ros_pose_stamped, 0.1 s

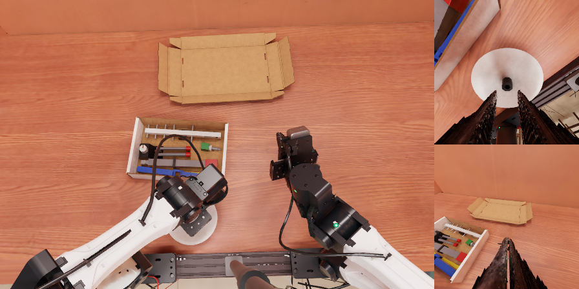R 282 -120 200, 93 19 -33, 21 -98 1, 0. L 125 104 85, -1 0 -100, -75 -66 1, 32. Camera 38 30 885, 33 0 -95, -3 -100 -1
right_pose: {position: {x: 0.2822, y: -0.1202, z: 0.2003}, orientation: {x: -0.810, y: -0.089, z: -0.578, w: 0.057}}
right_gripper: {position: 0.0000}
left_pose: {position: {x: 0.1255, y: 0.1041, z: 0.0849}, orientation: {x: 0.910, y: -0.414, z: -0.006, w: 0.001}}
left_gripper: {position: 0.0323}

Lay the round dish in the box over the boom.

right_pose: {position: {x: 0.2820, y: -0.1203, z: 0.2003}, orientation: {x: -0.810, y: -0.089, z: -0.577, w: 0.057}}
left_pose: {position: {x: 0.1239, y: 0.1070, z: 0.0707}, orientation: {x: 0.911, y: -0.413, z: -0.011, w: -0.004}}
left_gripper: {position: 0.0326}
